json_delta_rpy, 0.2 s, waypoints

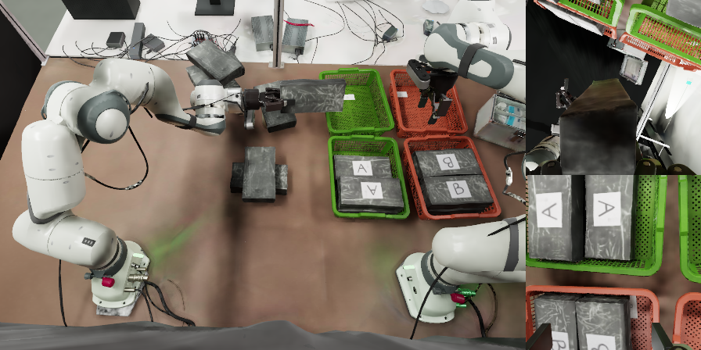R 465 -493 292, -28 -4 -96, 96 5 -28, 88. L 545 -49 262, 5 -100 1, 92 4 -39, 50. Camera -171 12 1095, 44 3 -90, 4 -100 -1

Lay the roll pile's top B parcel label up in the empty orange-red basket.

{"right": {"position": {"x": 4.4, "y": 28.8, "z": 21.2}, "rotation": {"roll": 0.4, "pitch": -1.6, "yaw": -0.5}}, "left": {"position": {"x": -7.7, "y": -19.9, "z": 10.2}, "rotation": {"roll": 0.6, "pitch": -8.5, "yaw": -0.6}, "grip": 0.12}}
